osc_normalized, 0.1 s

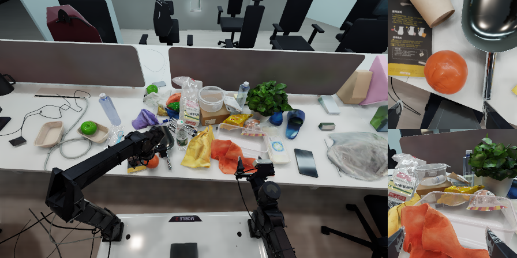R 244 -282 165, 100 7 -2, 6 -99 -10, 88. L 285 172 118, 32 11 -94, 33 -94 0, 87. Camera -128 -14 840, 63 -3 -78, -3 -100 2

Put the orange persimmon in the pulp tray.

[0.000, 0.000, 0.000, 0.000, 0.000, 0.000, -1.00, 0.019, 0.001, -0.054, 0.000, 0.000, 0.000, -1.00]
